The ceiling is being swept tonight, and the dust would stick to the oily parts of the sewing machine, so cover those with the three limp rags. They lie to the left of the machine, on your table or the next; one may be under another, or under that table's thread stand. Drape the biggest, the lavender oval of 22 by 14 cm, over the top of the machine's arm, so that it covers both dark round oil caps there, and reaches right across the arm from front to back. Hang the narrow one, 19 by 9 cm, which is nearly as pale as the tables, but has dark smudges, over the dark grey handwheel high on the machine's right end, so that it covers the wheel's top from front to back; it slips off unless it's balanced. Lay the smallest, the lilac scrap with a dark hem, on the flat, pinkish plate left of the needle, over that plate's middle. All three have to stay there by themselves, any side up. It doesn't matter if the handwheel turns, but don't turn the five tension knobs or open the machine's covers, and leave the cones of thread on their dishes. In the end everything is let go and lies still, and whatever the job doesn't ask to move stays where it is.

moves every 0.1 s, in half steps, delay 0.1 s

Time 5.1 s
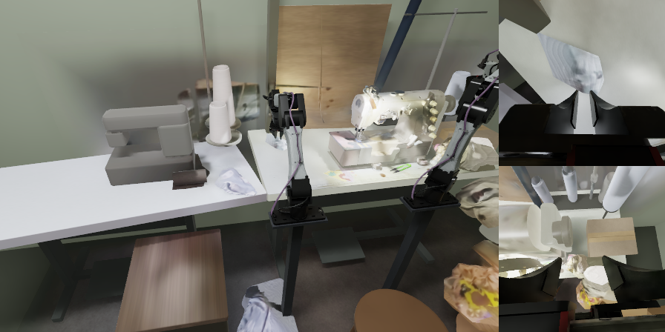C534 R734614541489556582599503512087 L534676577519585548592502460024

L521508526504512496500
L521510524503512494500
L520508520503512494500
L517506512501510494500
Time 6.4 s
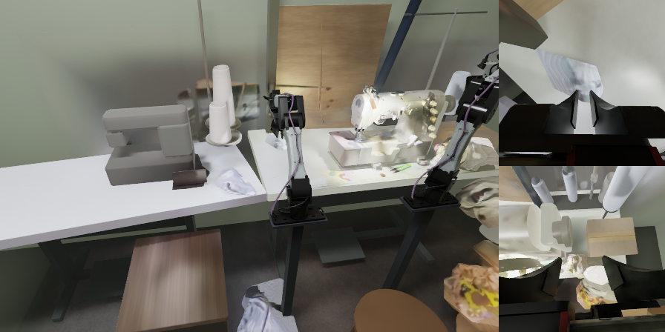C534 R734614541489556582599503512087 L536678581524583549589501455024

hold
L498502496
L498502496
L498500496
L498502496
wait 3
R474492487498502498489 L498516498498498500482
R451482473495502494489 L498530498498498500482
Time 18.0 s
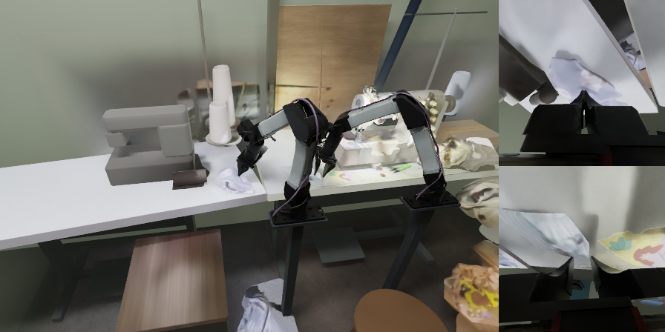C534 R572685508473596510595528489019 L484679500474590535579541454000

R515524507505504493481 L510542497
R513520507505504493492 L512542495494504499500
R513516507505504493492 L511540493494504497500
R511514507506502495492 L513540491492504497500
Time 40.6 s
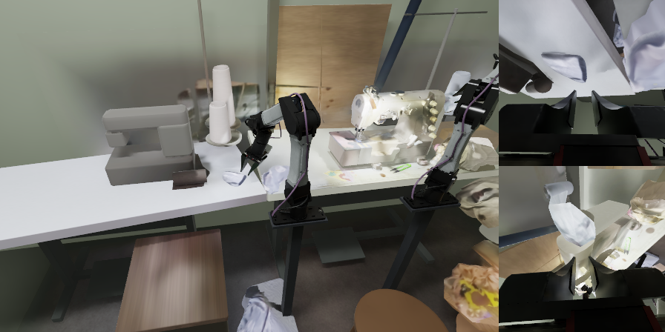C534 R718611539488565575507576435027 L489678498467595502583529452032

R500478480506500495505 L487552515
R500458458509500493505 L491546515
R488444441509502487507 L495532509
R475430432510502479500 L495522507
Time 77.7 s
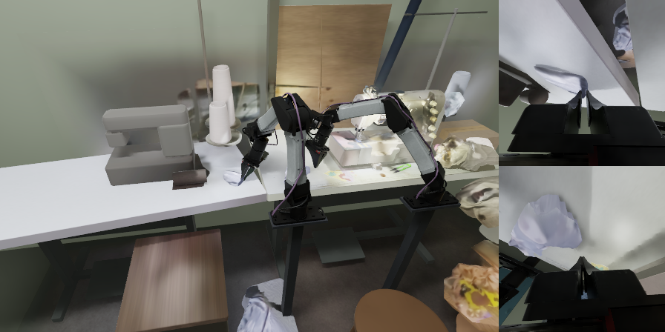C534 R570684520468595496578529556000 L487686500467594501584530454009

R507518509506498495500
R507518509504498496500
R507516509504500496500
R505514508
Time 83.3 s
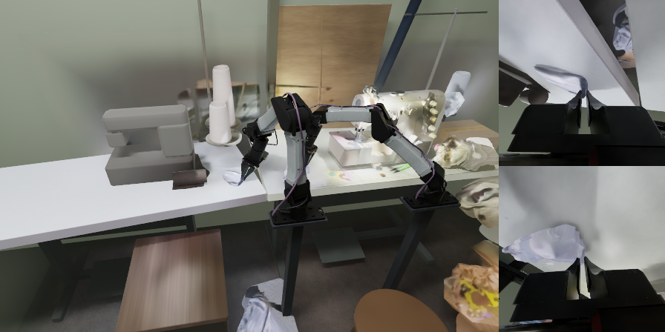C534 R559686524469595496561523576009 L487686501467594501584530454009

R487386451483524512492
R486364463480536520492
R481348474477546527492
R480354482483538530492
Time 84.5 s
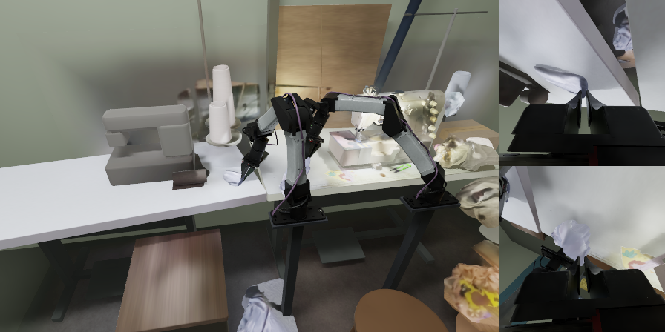C534 R557664511460591488585542533009 L487686501467594501584530454009

R477352494482538538492
R478340500484538544492
R482334504482542544492
R486352505486534540492
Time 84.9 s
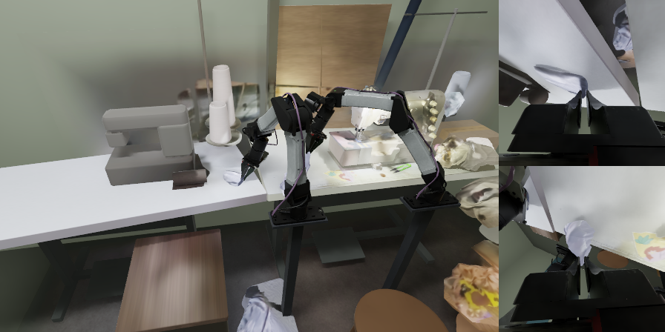C534 R557656509454588488587548513009 L487686501467594501584530454009

R493334513486536544492
R493356511492526541492
R505342514488534541492
R499356510494526539492
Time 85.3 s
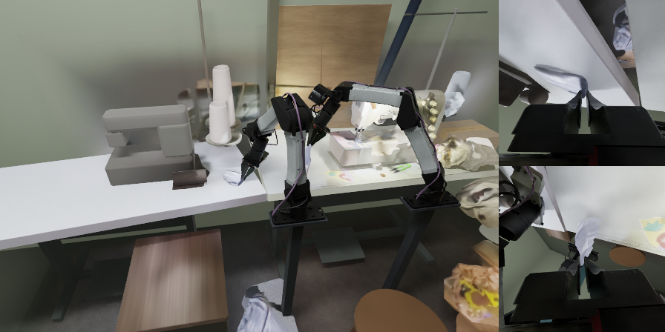C534 R558647510448585491585552498009 L487686501467594501584530454009

R510334515492532543492
R505352514496524541492
R516334518493530545492
R509350513496522541492
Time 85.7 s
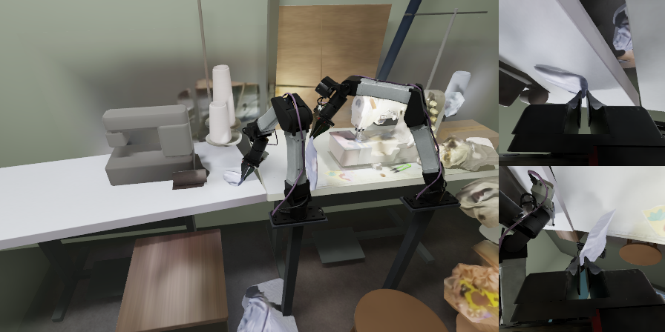C534 R560638512442582496581556485009 L487686501467594501584530454009

R505368508498516538492
R498386500499508534492
R496396496501504532492
R496398496503502532492
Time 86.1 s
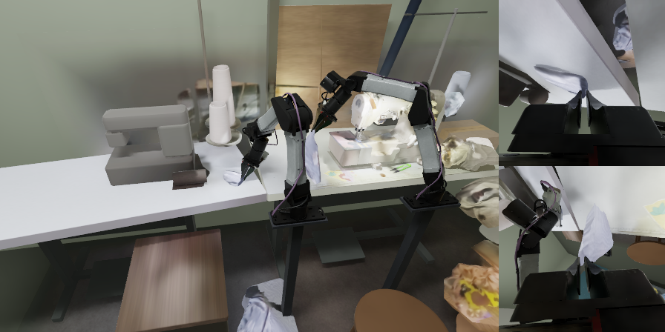C534 R561634514440580498579558479009 L487686501467594501584530454009

R496398498503502532492
R498404498505502530492
R500418498505502526492
R498444498506500518492
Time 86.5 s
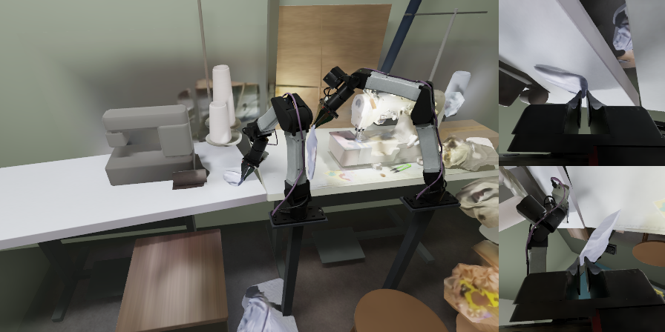C534 R561625514432573499572566478009 L487686501467594501584530454009

R496474498503498508492
R496502502
R496510502
R498514502
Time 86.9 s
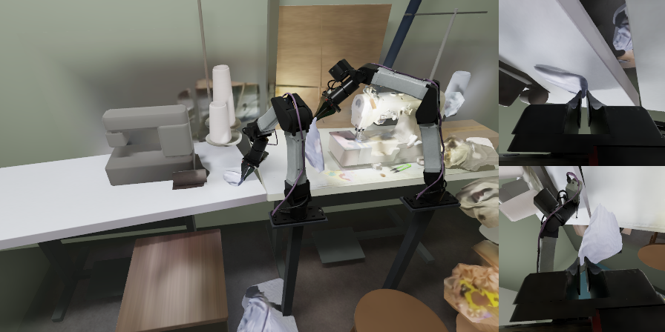C534 R561620513428570500568570480009 L487686501467594501584530454009

R498514502
R498514504
R498514504
R498516502
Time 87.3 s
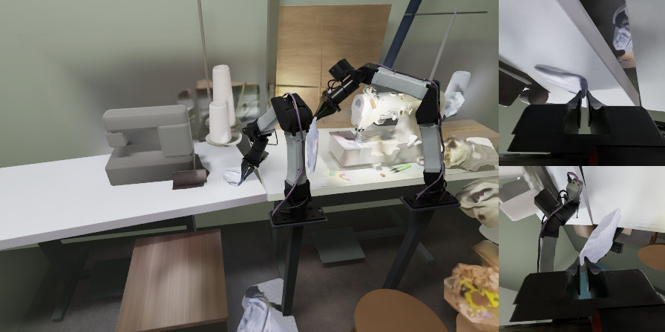C534 R561619513428569500568571480009 L487686501467594501584530454009

R500518502
R500514500
R502508500
R504506500
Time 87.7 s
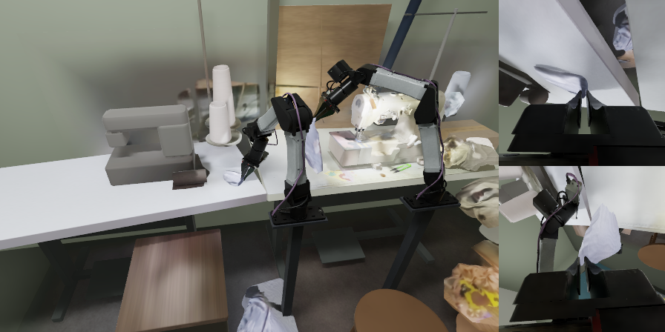C534 R560621514429570499569570479009 L487686501467594501584530454009

R504504500
R504504498
R504504498
R504504500
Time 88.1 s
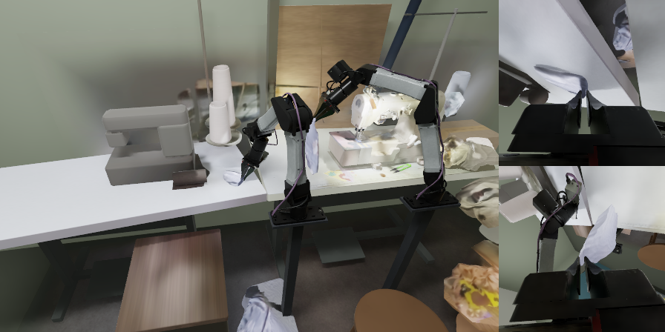C534 R560621514429570499569570479009 L487686501467594501584530454009

R504504500
R502504500
hold
hold
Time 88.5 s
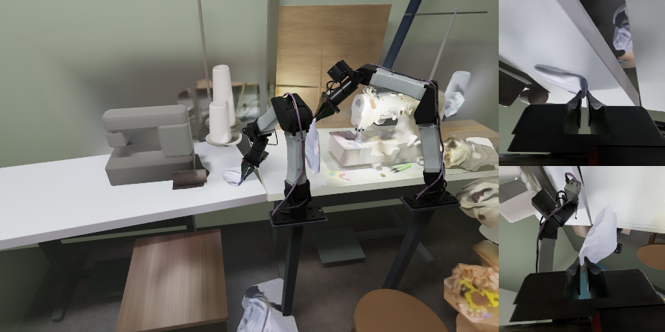C534 R560621513429571499569569480009 L487686501467594501584530454009

hold
hold
hold
hold
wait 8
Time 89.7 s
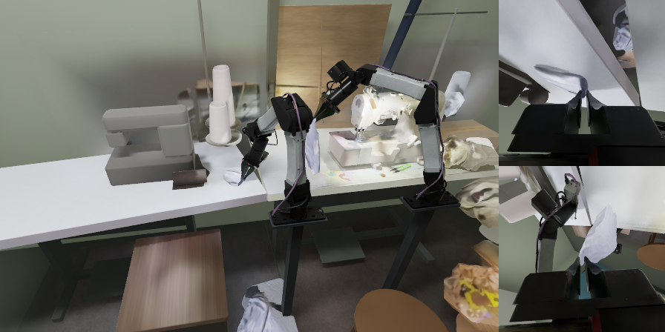C534 R561621514429571499569569479009 L487686501467594501584530454009

hold
hold
hold
hold
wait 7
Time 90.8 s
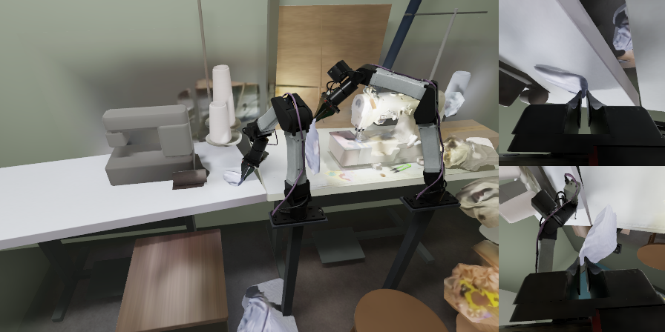C534 R560621514429571499569569479009 L487686501467594501584530454009

hold
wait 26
R510460519503512510492 L515468486
R520420538506524519492 L531434473
R530382555509536527492 L550408461504496498491
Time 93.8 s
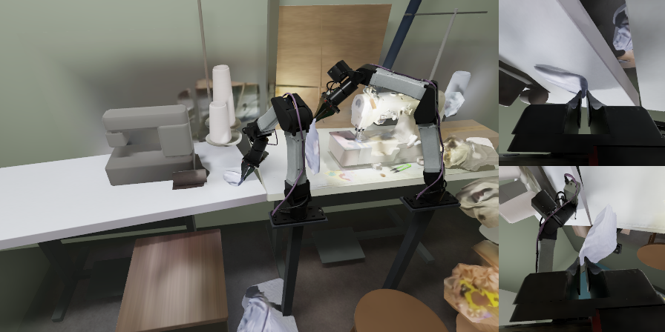C534 R561621515430571500569569477009 L488684500467594502584530454009

R537344565514542537492 L568396453505492491491
R529352545516532535492 L554432456501490490491
R524346538520528536492 L549454465500486482491
R524356534518528534492 L544464475504482478491
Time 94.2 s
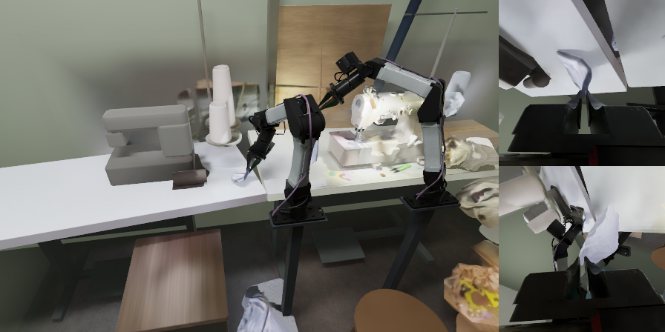C534 R565610523425565514559574468009 L495671495468595505585531458009

R526362540518530534492 L545456485512480477491
R537360548518532534492 L547448489517476474491
R546354554522534534492 L549444489519474472491
R547356549522532534492 L547450489517474472491
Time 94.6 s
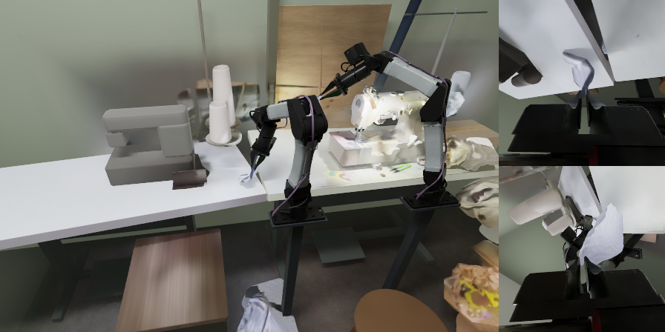C534 R569600530423559525549579462009 L500666495477597509591525468009

R555364549523534532492 L549452487517474472491
R563372550523534530492 L555454488517474470491
R563380550523534528492 L553454489515474472491
R570386553523534526492 L554454493515472472491
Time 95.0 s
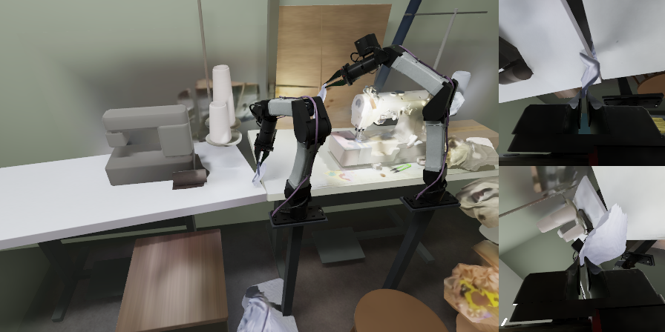C534 R576592539425554539538583458009 L506661494486598514597516480009

R574390553525534524492 L556456494513470473491
R578392554526534521492 L558456494511470473491
R582390554526534521492 L564458495509470475491
R582392554528534519492 L568458497508468475491
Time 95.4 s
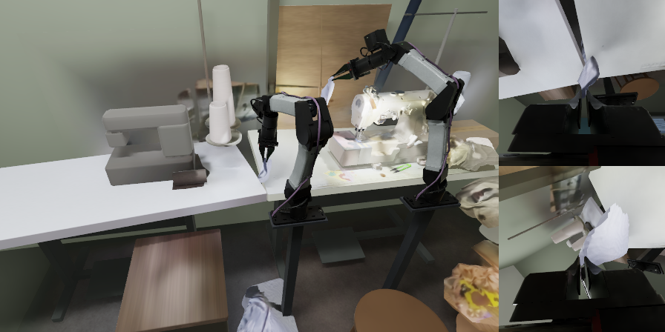C534 R586588549431552551530584455009 L512657493494598518600507494009

R584392552528534519492 L572460499508468475491
R585398548526534517492 L576462500504466476491
R589400543526534517492 L579464502502464476491
R588402537526532515492 L579466502500464478491
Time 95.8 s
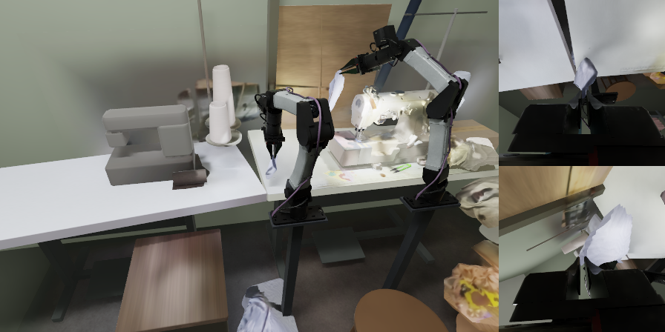C534 R597585559440549563522586454009 L521653494500598519600499508009

R592410533524530514492 L581468502498462478491
R595416528521530512492 L583468502494460479491
R593422521519528512492 L581470502494460479491
R596432512517528508492 L581472504492460479491
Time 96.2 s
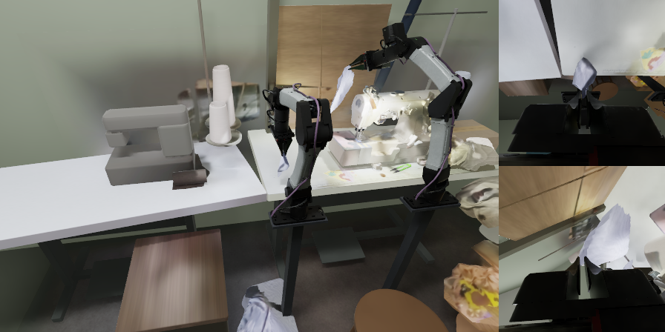C534 R610583567449548572515587453009 L532650496504598518597492523009

R597444504513526507492 L581476502490458477491
R595458500509526505492 L579476504488460477491
R597476500502526502492 L579478504488460477491
R594488496500524500492 L579478504486460477491
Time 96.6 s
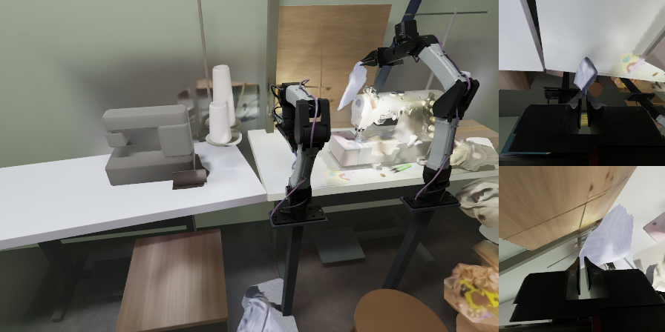C534 R624581571458547578509587452009 L543648498508598517591486539009

R596496494496524498492 L579478502486460477491
R597498490496522498492 L579476504486460477491
R595494488498522498492 L579476504486458477491
R593496486498520498492 L581476504486460477491
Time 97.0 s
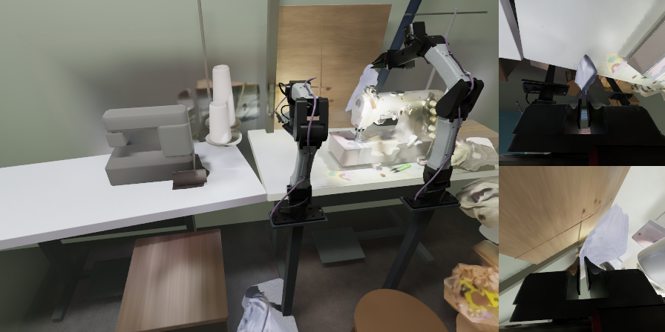C534 R639586574470553579504583445009 L554646499513598514582481554009

R589496485498518496492 L581476504486460477491
R587496487497518494492 L579476506486460477491
R585498485495516494492 L579476506486460477491
R556490482500510496492 L588476511486456477491
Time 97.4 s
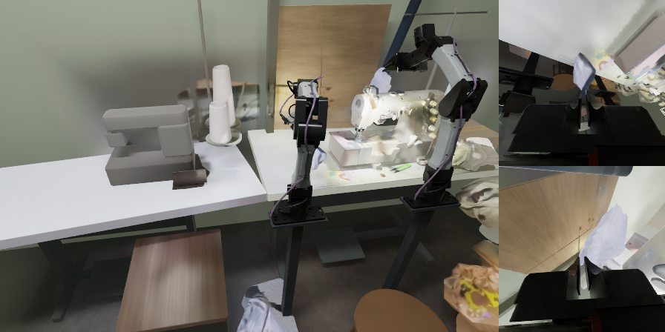C534 R654590576480559579499580440009 L565644500518598512570478568009

R528484483 L596476514485454475491
R504476483506498497492 L582476518490462479491
R498474484508498499492 L583478522492462481491
R496474484508496499492 L589478529494462481491
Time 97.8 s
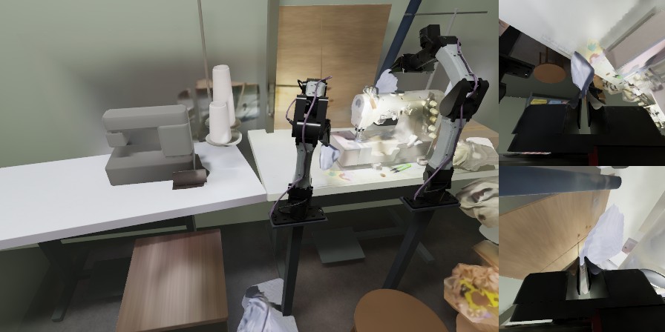C534 R658591575483561578497578438009 L576643500522597509556480580009

R496472484508498499492 L587478527496466482491
R497472486508498499492 L592482531496466484491
R497472486508498499492 L594484535499466486491
R499474488508498499492 L594484537501468488491
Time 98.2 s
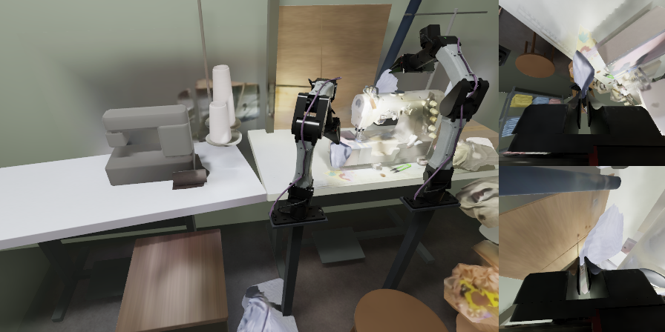C534 R658591575483560578498579439009 L590642502526596509544480587009

R499478490506498499492 L570486533503474490491
R499486494 L556488535503476494491
L550488533504480496491
R498506502 L551490531504484496491
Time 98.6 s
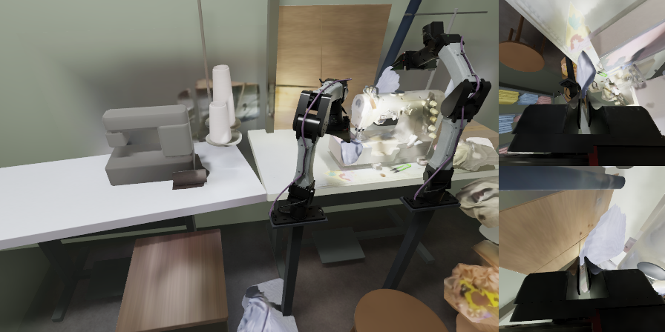C534 R658587573483558580499581442009 L599642505527596511535480591009

R498506502 L547490525504486496491
R498506502 L538490522506486495491
R498506502 L532488523506488497491
R498504502 L532490521506490497491
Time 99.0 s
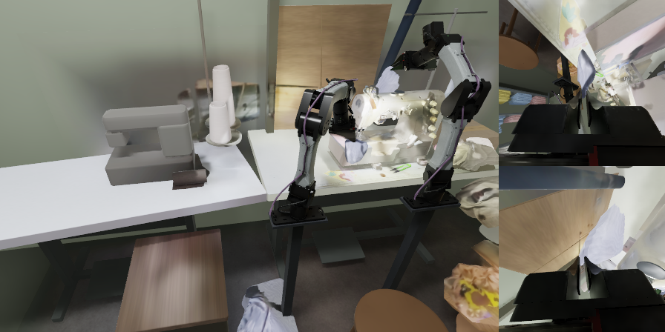C534 R658587573483558580499581441009 L605642506526596512531480593009

R500504504 L530490521506492497491
R500504504 L528492519504492498491
R500504504 L528490519504492496491
R498504504 L524490520506494495491
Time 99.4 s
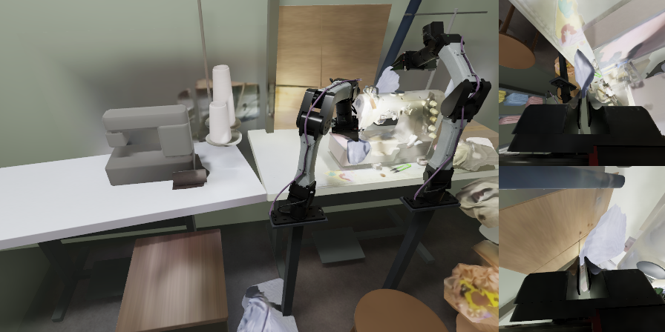C534 R658587573483558580499581441009 L608642507526596513528480594009

R500504504 L520490516506496495491
R500504504 L516490514506498497491
R500504504 L513490513
R500504502 L513490513
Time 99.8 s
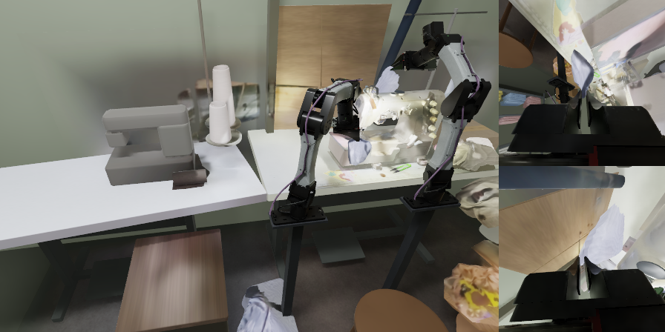C534 R658587573483558580499581441009 L608642508526596514527479594009

R500504504 L513490513
R500504504 L511492511
R500504502 L507496507
R500504502 L502498504
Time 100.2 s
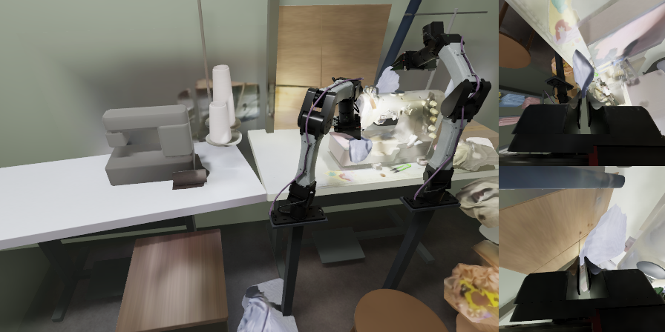C534 R658587573483558580499581441009 L610641509527595515527477594009

R500504502
R498504502
hold
R500504502
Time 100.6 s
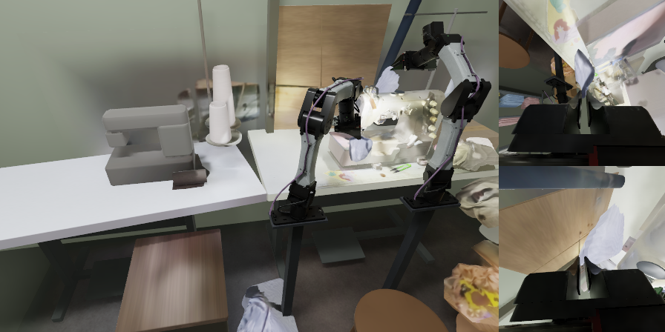C534 R658587573483558580499581441009 L610641510527595516526477594009

R500504504
R500504504
R500502502
hold
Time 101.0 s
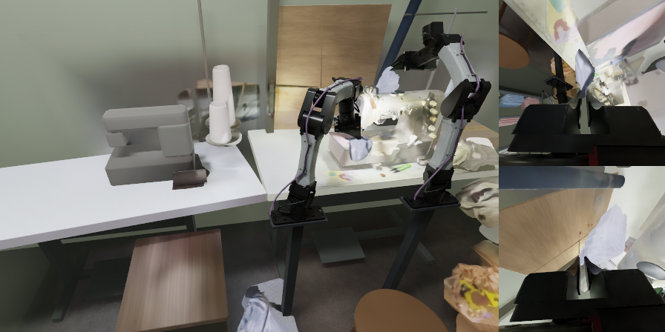C534 R658588573483558579499581441009 L610641510527595516526477594009

hold
hold
hold
hold
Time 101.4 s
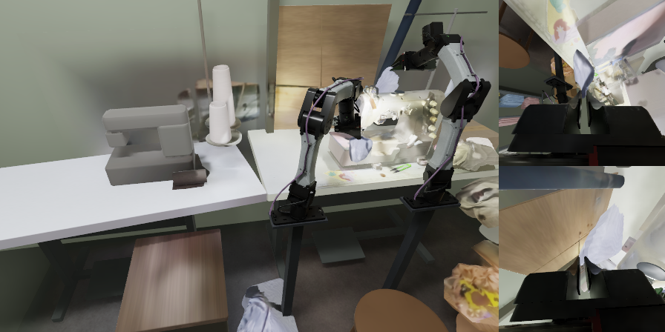C534 R658588573483558579499581441009 L610641510527595516526477594009

hold
hold
hold
hold
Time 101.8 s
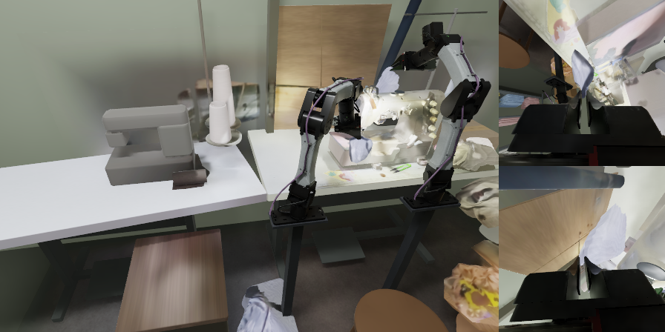C534 R658588573483558579499581441009 L610641510527595516526477594009

hold
hold
hold
hold
